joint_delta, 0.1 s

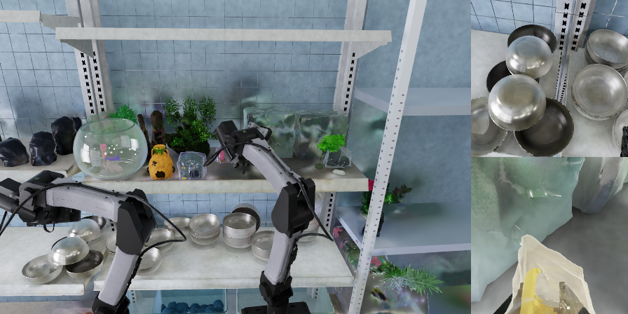R joints 27 79 100 -75 66 51, 302 -248 402, 62 -71 -33, -75 -66 0, 20. L joints 74 66 77 -77 54 59, 188 395 297, 84 0 -55, 2 -100 3, 94. Camera -720 5 833, 91 -13 -38, -14 -99 1

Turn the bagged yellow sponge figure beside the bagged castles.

R501486472490519517494 L500500500500500500501
